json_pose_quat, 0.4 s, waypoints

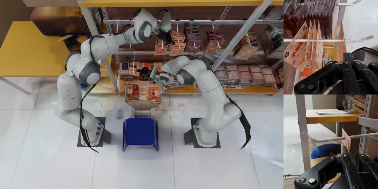R 539 92 444, 34 94 -2, 94 -34 0, 12. L 514 -171 846, -1 -71 -71, -100 0 1, 3. Camera -244 23 1705, 39 2 -92, 1 -100 -2
{"right": {"position": [0.539, 0.092, 0.444], "rotation": [0.401, -0.586, -0.410, -0.573], "gripper": 0.012}, "left": {"position": [0.514, -0.171, 0.846], "rotation": [0.277, 0.654, -0.652, 0.266], "gripper": 0.003}}

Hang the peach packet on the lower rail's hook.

{"right": {"position": [0.510, 0.058, 0.452], "rotation": [0.407, -0.581, -0.410, -0.573]}, "left": {"position": [0.477, -0.168, 0.853], "rotation": [0.347, 0.677, -0.617, 0.202], "gripper": 0.000}}
